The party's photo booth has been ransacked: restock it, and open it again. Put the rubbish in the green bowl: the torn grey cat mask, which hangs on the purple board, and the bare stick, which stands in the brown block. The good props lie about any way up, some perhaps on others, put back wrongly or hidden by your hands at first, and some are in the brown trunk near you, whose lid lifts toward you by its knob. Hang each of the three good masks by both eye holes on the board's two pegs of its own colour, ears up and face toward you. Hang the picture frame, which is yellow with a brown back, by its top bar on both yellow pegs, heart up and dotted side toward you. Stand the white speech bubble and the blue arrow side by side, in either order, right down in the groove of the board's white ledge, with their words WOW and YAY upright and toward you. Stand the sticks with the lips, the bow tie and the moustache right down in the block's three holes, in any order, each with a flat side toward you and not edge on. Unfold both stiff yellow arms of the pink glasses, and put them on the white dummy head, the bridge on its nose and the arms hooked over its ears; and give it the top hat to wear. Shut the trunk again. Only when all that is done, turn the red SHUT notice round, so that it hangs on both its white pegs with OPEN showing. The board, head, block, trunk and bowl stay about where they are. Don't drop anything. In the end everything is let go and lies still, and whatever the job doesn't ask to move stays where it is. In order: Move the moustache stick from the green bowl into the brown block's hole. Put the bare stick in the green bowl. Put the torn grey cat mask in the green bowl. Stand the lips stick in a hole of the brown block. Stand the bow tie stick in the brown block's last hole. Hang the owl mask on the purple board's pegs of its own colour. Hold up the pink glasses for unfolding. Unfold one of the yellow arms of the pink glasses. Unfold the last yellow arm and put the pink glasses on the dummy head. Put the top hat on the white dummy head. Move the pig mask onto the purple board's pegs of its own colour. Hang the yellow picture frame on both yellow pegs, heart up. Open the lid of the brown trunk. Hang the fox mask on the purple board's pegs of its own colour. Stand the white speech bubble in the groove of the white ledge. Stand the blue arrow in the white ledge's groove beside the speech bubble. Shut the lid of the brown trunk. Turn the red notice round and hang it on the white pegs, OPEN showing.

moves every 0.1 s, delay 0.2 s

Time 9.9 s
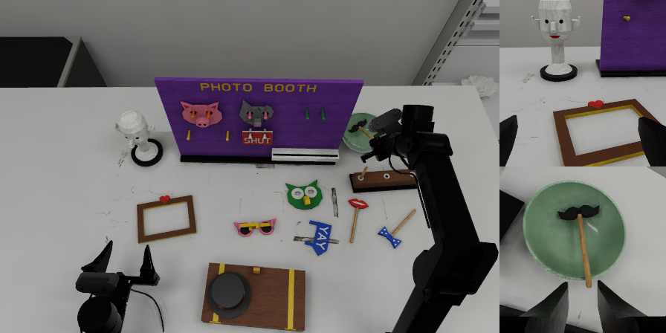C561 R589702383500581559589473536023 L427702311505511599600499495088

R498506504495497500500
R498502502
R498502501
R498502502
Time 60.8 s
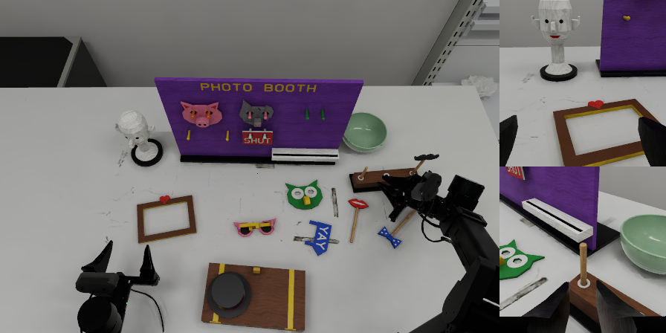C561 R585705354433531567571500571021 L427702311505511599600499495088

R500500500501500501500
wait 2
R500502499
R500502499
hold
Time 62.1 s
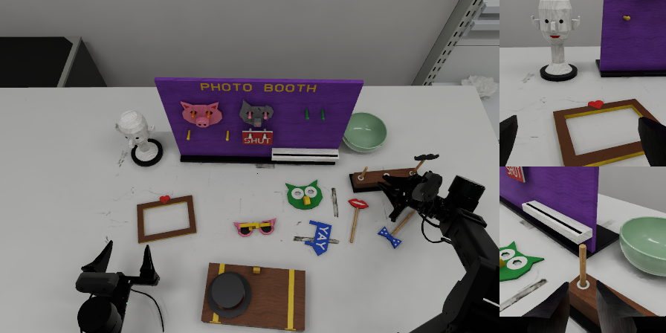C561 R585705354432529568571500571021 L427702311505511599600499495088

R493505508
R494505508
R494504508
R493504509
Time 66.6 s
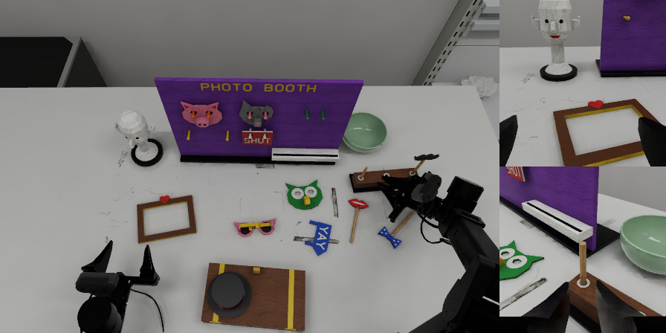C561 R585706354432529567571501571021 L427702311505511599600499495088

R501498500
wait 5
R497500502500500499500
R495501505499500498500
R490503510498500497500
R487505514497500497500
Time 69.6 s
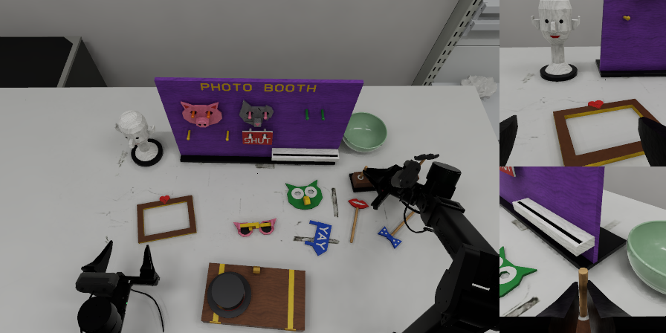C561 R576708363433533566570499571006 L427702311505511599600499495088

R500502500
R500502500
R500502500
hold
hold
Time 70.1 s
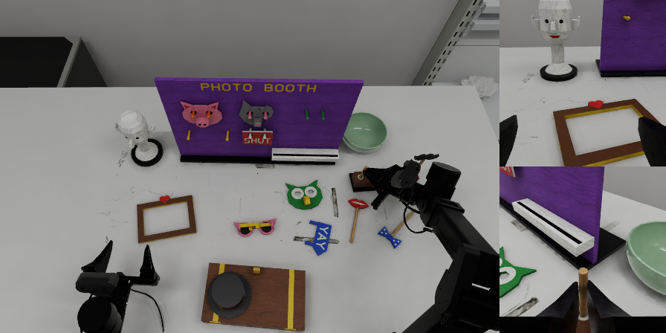C561 R576708363433533566570499571006 L427702311505511599600499495088

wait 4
R500499499499503500495
R500496499499507500495
R500489500499515500495
R501481500499522501495
R503471503500528503495
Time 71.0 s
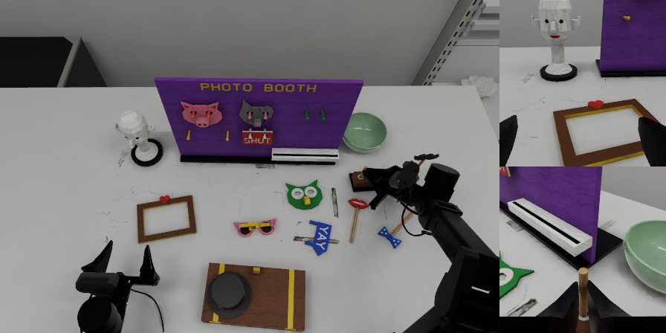C561 R576708363438534570574498567006 L427702311505511599600499495088

R503461507501531505495
R505453519499532510495
R508451528495533515495
R514460539488535523495
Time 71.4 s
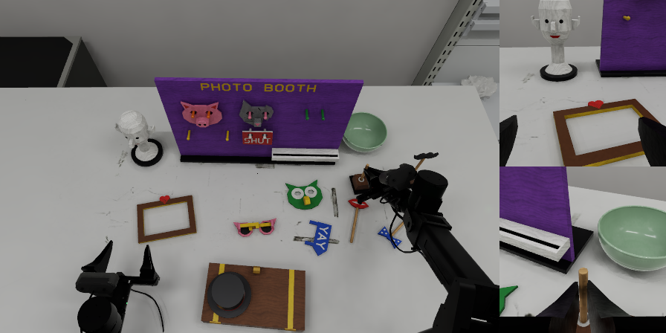C561 R576705362462540583591502541006 L427702311505511599600499495088

R517472545482537528495
R518488546481537530495
R516497543483536528495
R515507539486534525495
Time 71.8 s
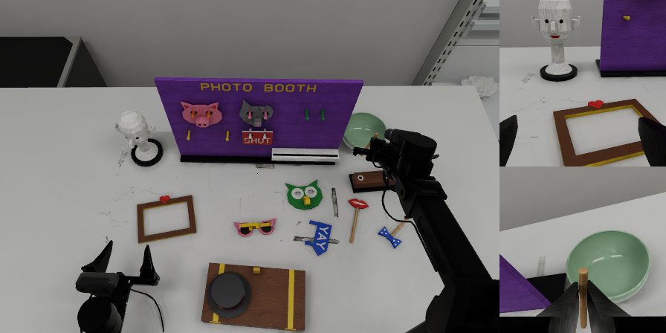C561 R581691379493549587595529491006 L427702311505511599600499495088

R514512537488533521495
R512515529491527517495
R509516522494522513495
R507516513497514508495
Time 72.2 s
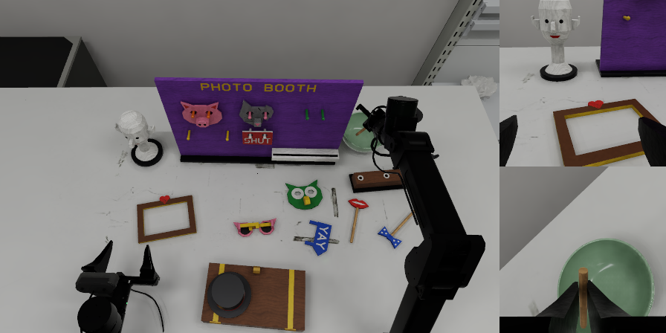C561 R586695395511566575571547448006 L427702311505511599600499495088

R504515508500508504495
R502514505502503502495
R502514505503501501495
R501513504
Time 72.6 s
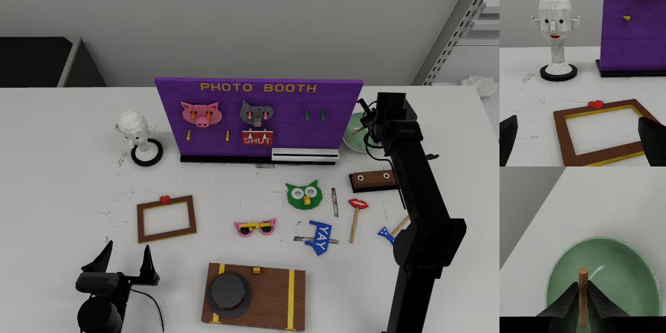C561 R587704399517572568557549434006 L427702311505511599600499495088

R502510504503500500495
R502505504503500500495
R502501505503500500495
R502496505503500500495
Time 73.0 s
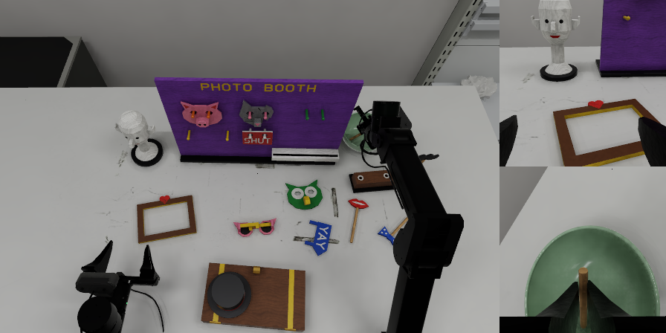C561 R587712399517572567556549433006 L427702311505511599600499495088

R502496503
R502496502
R502496502
R502495502
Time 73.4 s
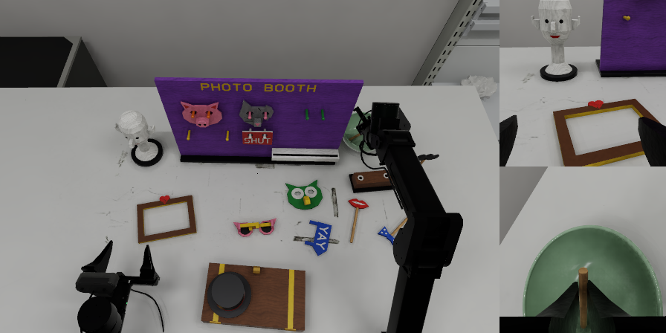C561 R587712400517571568556549434006 L427702311505511599600499495088

R502495502
R502496501
R502496501
R502496501
R501496501
R500497501
R499497501
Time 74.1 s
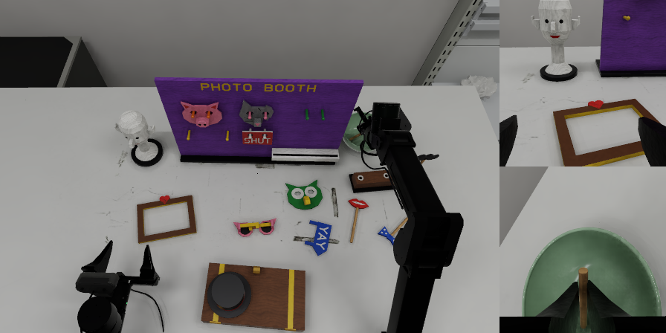C561 R588712400518571568556550434006 L427702311505511599600499495088

R499497501
R500497501
R500498501
hold
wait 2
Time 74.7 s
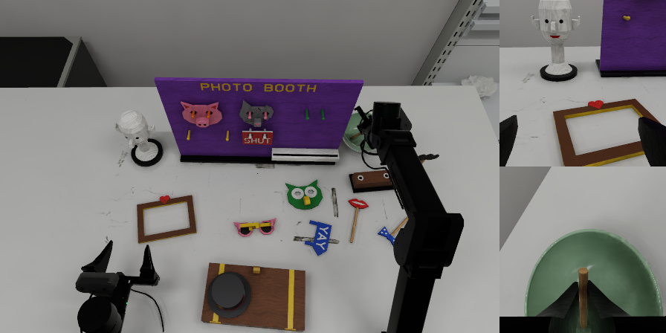C561 R588712400517570569556550434006 L427702311505511599600499495088

R500500500500500500515
R500500500500500500515
R500500500500500500512
hold
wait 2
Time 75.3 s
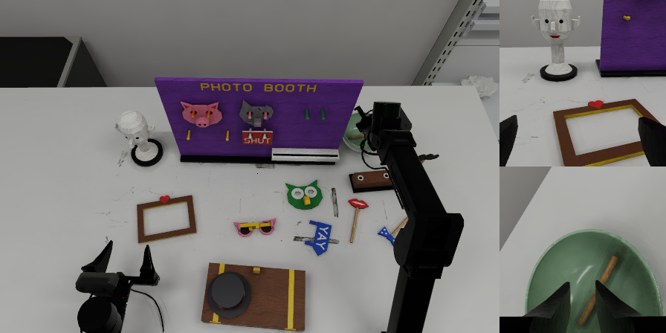C561 R588712400517570569556550434019 L427702311505511599600499495088

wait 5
R499496499
R499492498
R499482495
R498476492
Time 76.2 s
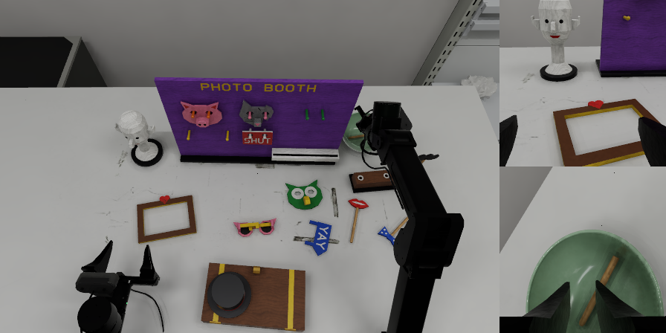C561 R588711400517570569556551435020 L427702311505511599600499495088

R497470487
R495469483
R493473471
R493477461499500499500
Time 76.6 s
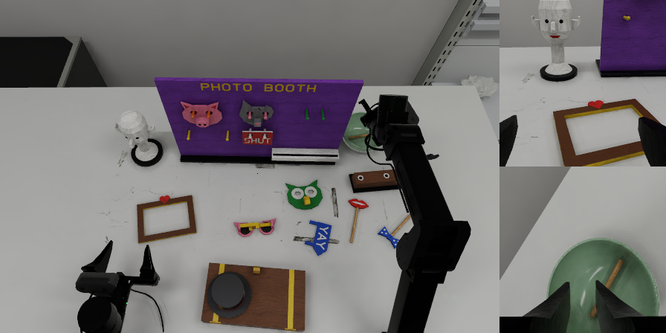C561 R588700397517570570556551435020 L427702311505511599600499495088

R492484448500499497511
R491488441501498496511
R482489449504495492512
R475488460507492489507
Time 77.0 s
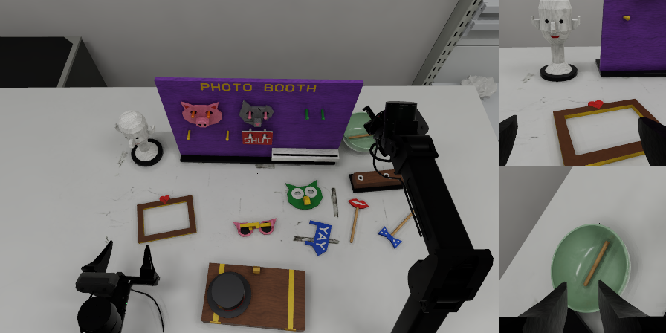C561 R585691384517569570557551436024 L427702311505511599600499495088

R460492477512487483500
R450493489516484478500
R441491500520484475500
R439489504522485475500
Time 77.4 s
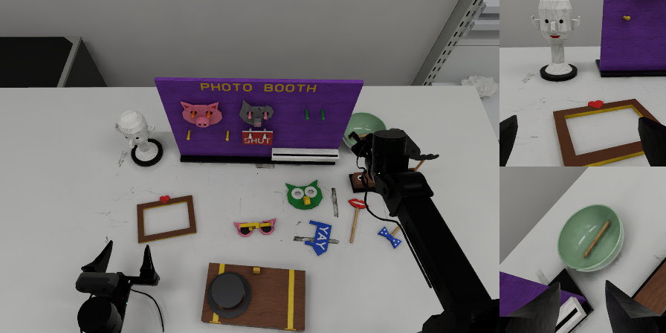C561 R573686367516558580572548450036 L427702311505511599600499495088

R439488505524487475500
R438488504524489476500
R437489504523492478500
R437488503522494480500
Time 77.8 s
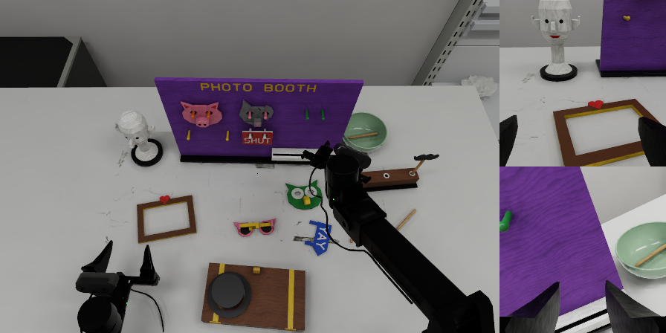C561 R549683368511529595592532479036 L427702311505511599600499495088

R438488502521496483500
R438489501521497484500
R443488501519499487500
R448488500517500490500
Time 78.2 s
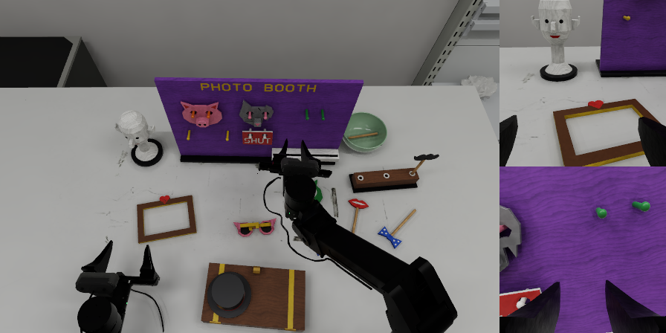C561 R527681370506504600599515494036 L427702311505511599600499495088

R463492500511501493500
R475496499507501495500
R489500500503501497500
R496503500
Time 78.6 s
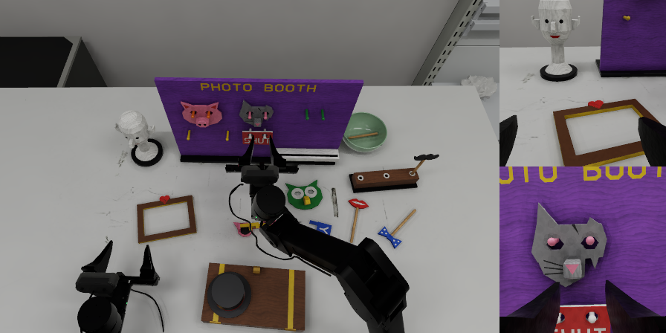C561 R506676371503480598600502498036 L427702311505511599600499495088

R498504500
R498505500
R498505500
R498505500
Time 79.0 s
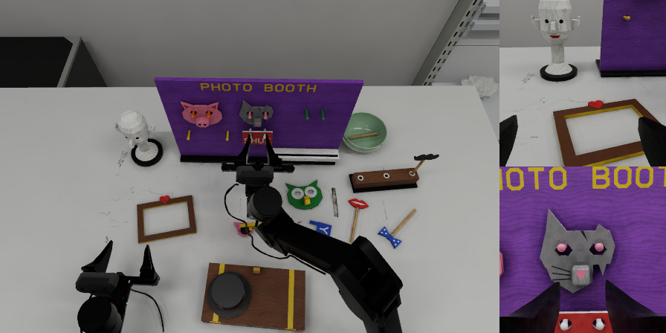C561 R504675371503478597600501497036 L427702311505511599600499495088

R498505500
R498504500
R499503500
hold
hold
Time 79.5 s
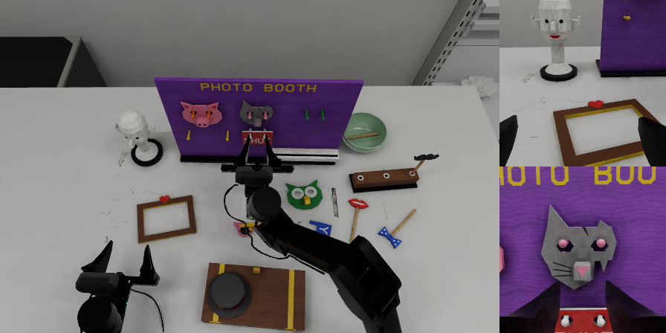C561 R504676371503478598600500497036 L427702311505511599600499495088

hold
R500500503
R500500507499501499500
R500498513
R502498515
R502498514
R500499509
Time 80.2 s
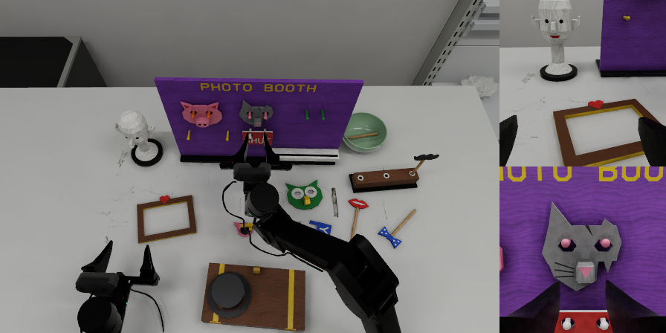C561 R504676373504480598600499496036 L427702311505511599600499495088

R500498507
R501497508
R501497509
R501497509
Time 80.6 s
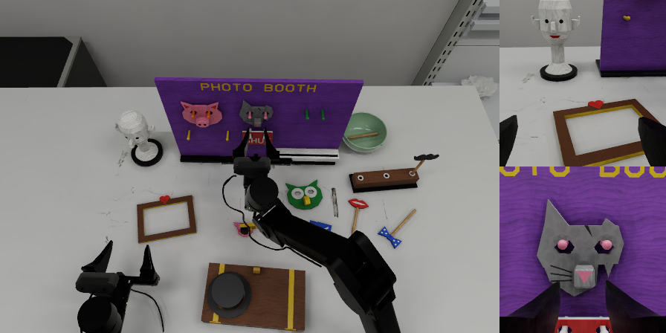C561 R504676376504480598600499495036 L427702311505511599600499495088

R500498508
R501498507
R501498504500500501463
R500498503500500501463
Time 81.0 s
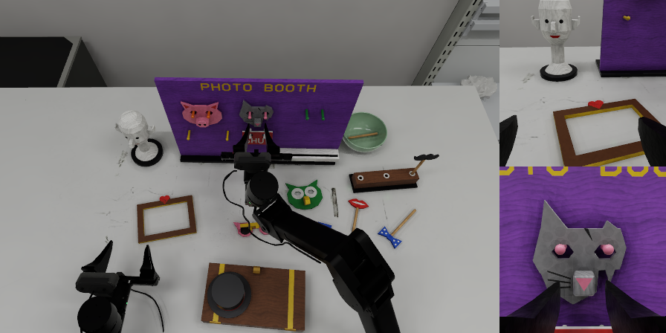C561 R504676379504480598600499495036 L427702311505511599600499495088

R501498502500500501477
R501498501501500501483
R501499501501500501483
R501498501501500501483
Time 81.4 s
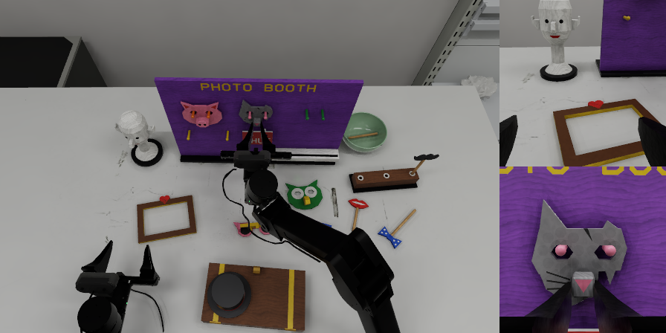C561 R504676380504480598600498495018 L427702311505511599600499495088

R501498501
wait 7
R500499499
R500498499
R500498495
R500497491
R499498484
R498498479
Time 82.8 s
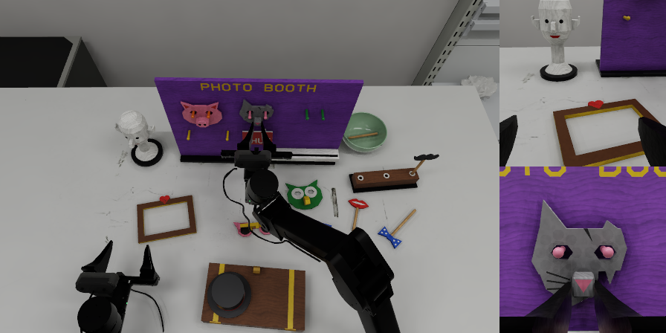C561 R504675380505480598600499495018 L427702311505511599600499495088

R499499473
R500498469
R502494458499501499490
R502492450
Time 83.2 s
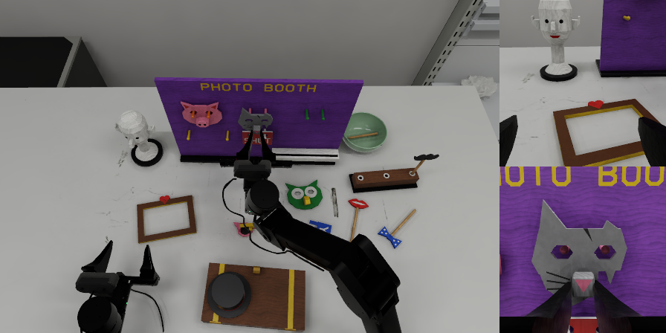C561 R503675372504480598600499496018 L427702311505511599600499495088

R505488442498501498490
R507488439498501497490
R517494451495501492490
R527501465493501489490
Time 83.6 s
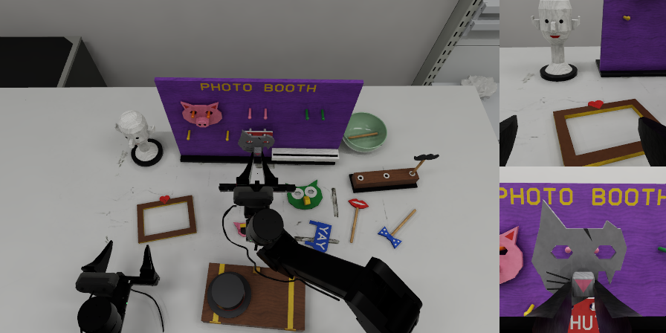C561 R504671353503481598600498497017 L427702311505511599600499495088

R543511488489502483490
R551519503486501480490
R558525515480499480490
R558527518477498481490
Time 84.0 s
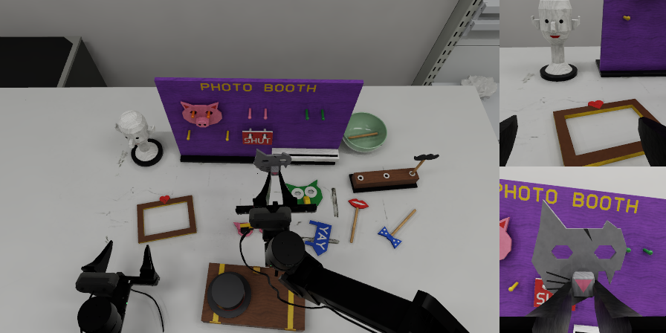C561 R516671342502489599599485496017 L427702311505511599600499495088

R558529518473497486490
R558530517471497489490
R558527516470498496490
R558526516469499500490
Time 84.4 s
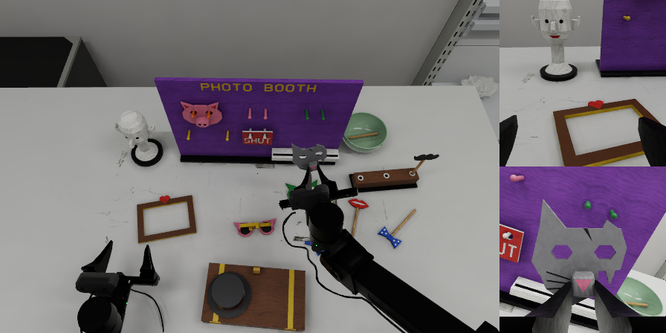C561 R540679350502518598593465505017 L427702311505511599600499495088

R557526515468500505490
R557527514467501509490
R553526515469502512490
R549524516472503514490
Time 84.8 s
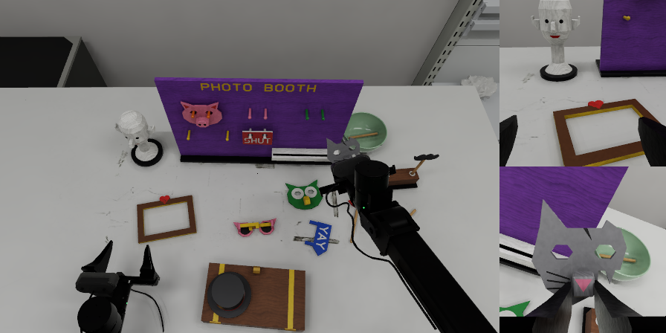C561 R563688358502554584594471516017 L427702311505511599600499495088

R536521522479502513490
R526518527484501511490
R512515535491500507490
R506513540495499503490
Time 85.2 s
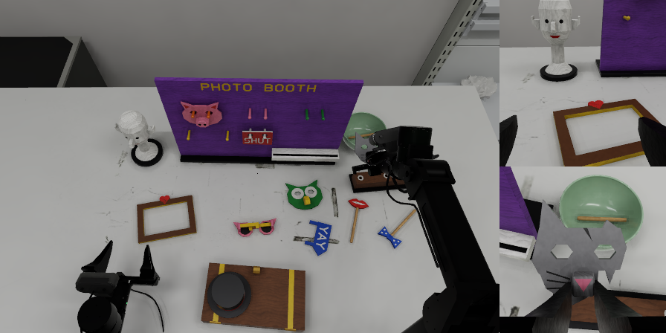C561 R581696367495577563598492516017 L427702311505511599600499495088

R503512543497499502490
R504512543
R504515534
R502517525498500501490
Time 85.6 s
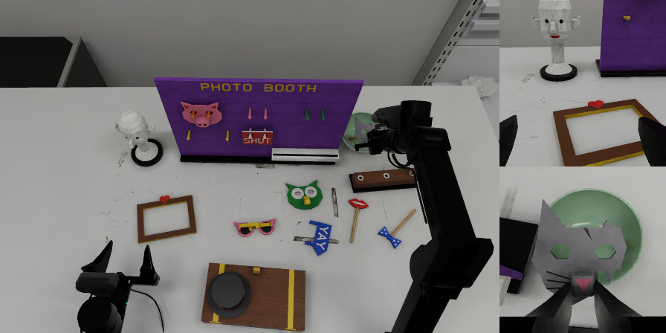C561 R585701384491581558599498517017 L427702311505511599600499495088

R500519514
R500520506
R500519502
R500519501
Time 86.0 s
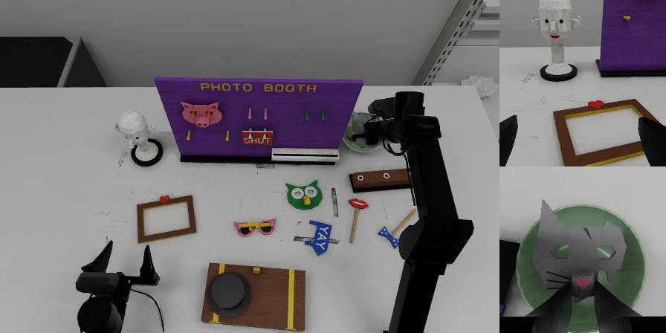C561 R586707393491582557599500516017 L427702311505511599600499495088

R500514501
R500506501
hold
hold
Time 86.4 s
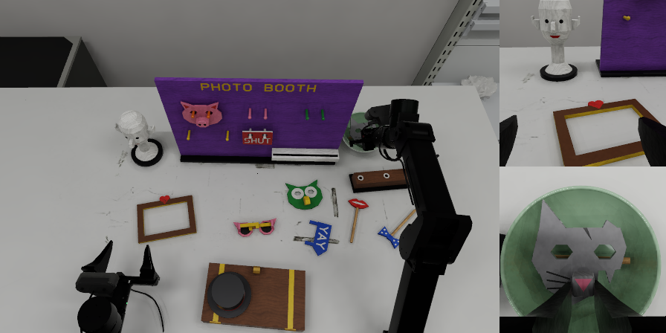C561 R586715393491583556599500516017 L427702311505511599600499495088

R500497500
R499497500
hold
hold
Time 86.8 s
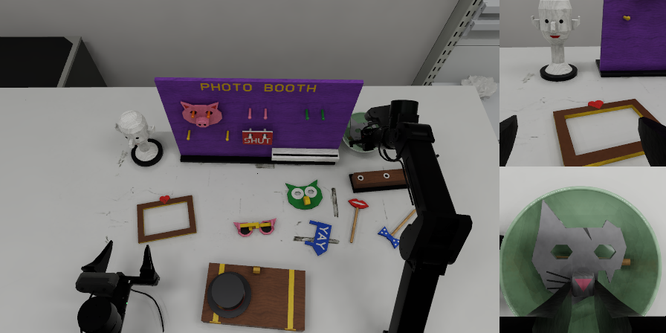C561 R586715393491582556599500516017 L427702311505511599600499495088

hold
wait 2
R500500500500500500515
R500500500500500500515
R500500500500500500513
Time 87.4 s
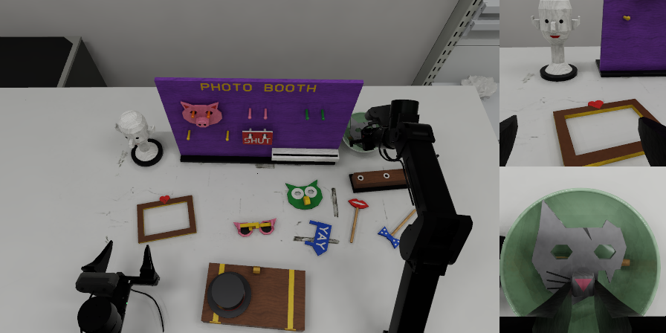C561 R586715393491582557599500516018 L427702311505511599600499495088

hold
hold
hold
hold
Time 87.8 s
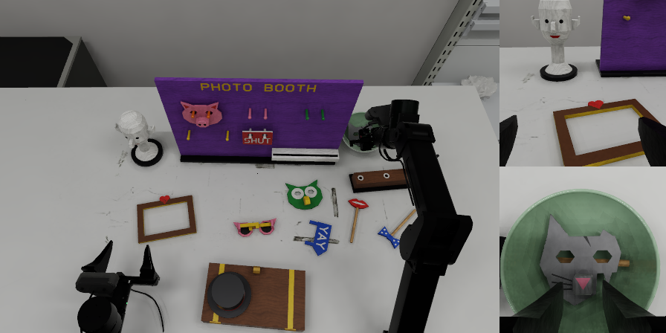C561 R586715394491582557599500516031 L427702311505511599600499495088

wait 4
R500496499
R500492498
R501481495
R501470495
R501464490499500500500
R500464485497501501500
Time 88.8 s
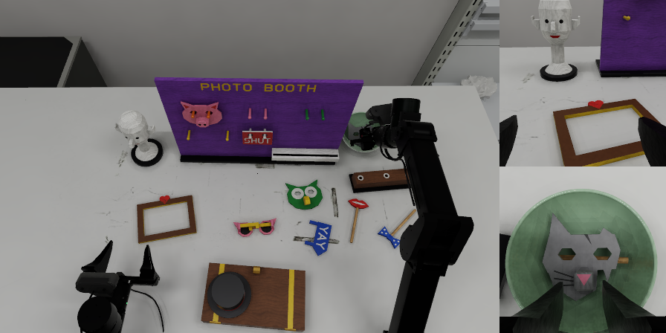C561 R586711392491582556599500516031 L427702311505511599600499495088

R495475470489504503500
R491483458483507505500
R485496442475510506490
R481503432471513507490
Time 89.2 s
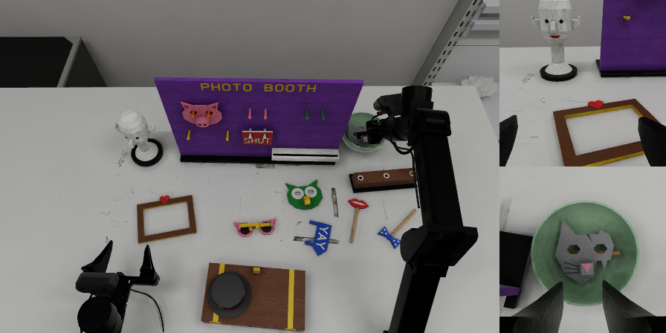C561 R585699386490585551599503514031 L427702311505511599600499495088

R481513429469515506494
R482519431469515504500
R484528435470514501500
R485533437472514499500
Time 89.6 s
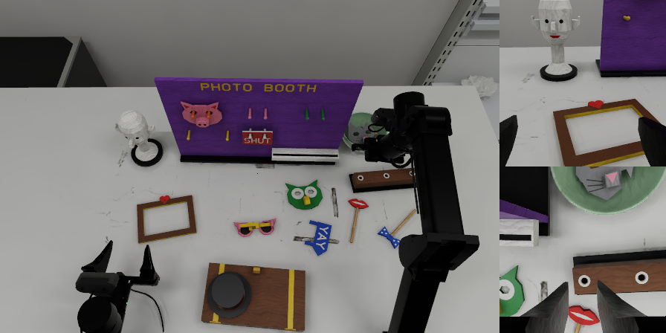C561 R578700363487597522599514497022 L427702311505511599600499495088

R487532443475513498500
R488528450478512498500
R492520464484509498500
R494513474488507498500
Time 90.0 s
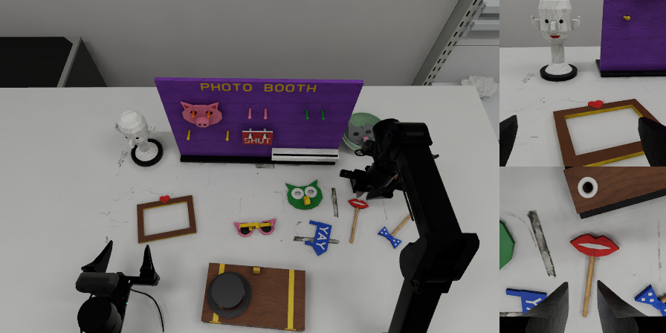C561 R572710343487599493597511479022 L427702311505511599600499495088

R498505486494504499500
R499500492497502499500
R500498496
R501499497
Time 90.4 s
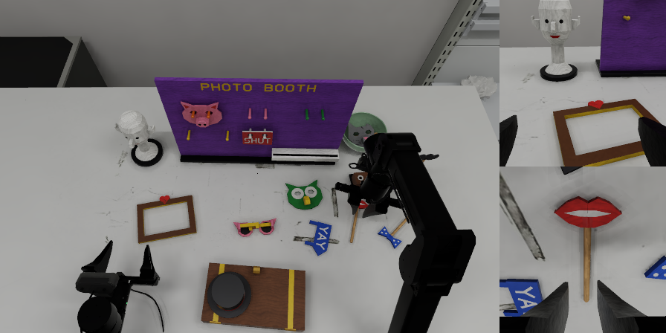C561 R570717333488597478595505469022 L427702311505511599600499495088

R501499497
R500499497
R500499497
R500499498
hold
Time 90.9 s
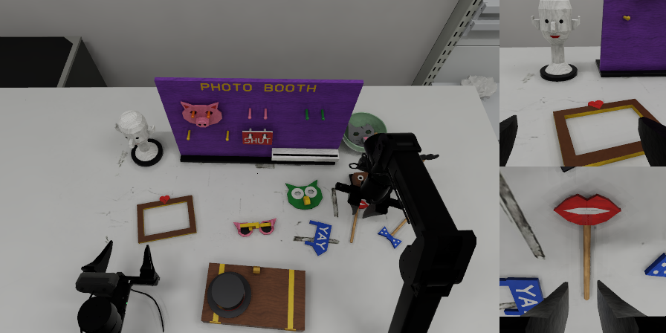C561 R570716332488597478595505469022 L427702311505511599600499495088

hold
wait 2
R500503499498499500500
R500505498496499499500
R500511495494499499500
